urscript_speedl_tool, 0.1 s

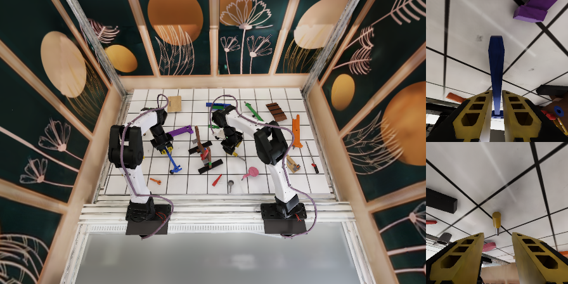R 98 897 483, 21 96 -16, 58 1 81, 42. L -248 902 476, 13 97 -23, 85 1 52, 12. Camera 951, -1 86 51, 100 1 0

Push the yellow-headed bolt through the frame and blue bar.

speedl(in_tool([0.012, 0.003, 0.011, -0.01, 0.10, -0.01]), a=5) # right
rq_move(140) # right
speedl(in_tool([0.000, 0.000, 0.000, 0.00, 0.00, 0.00]), a=5) # left
rq_move(255) # left
